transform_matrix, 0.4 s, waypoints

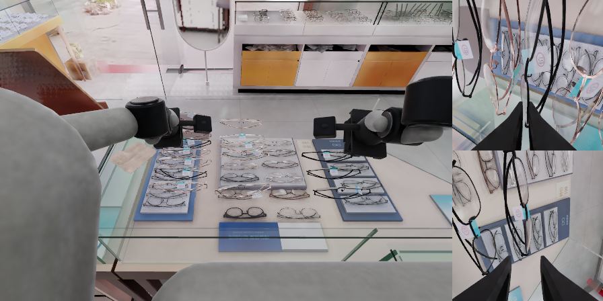R 453 -233 286, 46 -6 -89, 88 -14 46, 27. L 530 213 239, 47 5 -88, -88 -9 -47, 5. Base. Camera 64 61 668, 70 1 -71, 0 -100 -1
right matrix: 0.152 0.877 0.457 0.453 0.988 -0.142 -0.055 -0.233 0.017 0.460 -0.888 0.286; gripper: 0.027
left matrix: 0.104 -0.877 0.469 0.530 -0.995 -0.094 0.045 0.213 0.004 -0.471 -0.882 0.239; gripper: 0.005
base: 0.000 0.000 0.000

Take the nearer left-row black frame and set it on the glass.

right matrix: 0.054 0.907 0.418 0.472 0.966 -0.153 0.208 -0.195 0.253 0.393 -0.884 0.298; gripper: 0.042
left matrix: 0.106 -0.881 0.462 0.530 -0.994 -0.095 0.047 0.216 0.003 -0.464 -0.886 0.248; gripper: 0.000
